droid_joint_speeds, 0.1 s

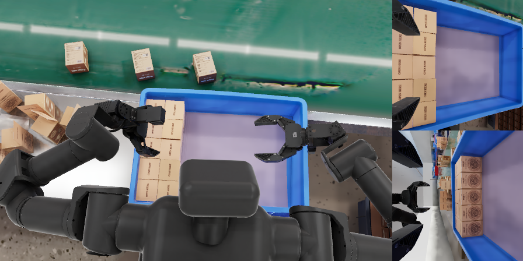R joints 4 -71 14 -119 134 0 -58, 307 -121 255, -5 94 -33, -100 -5 0, 101. L joints -12 65 -12 -152 9 66 -74, 293 165 241, 3 -50 -87, -100 -6 -1, 108. Camera -33 31 1323, 32 2 -95, 11 -99 1

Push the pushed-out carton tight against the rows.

done
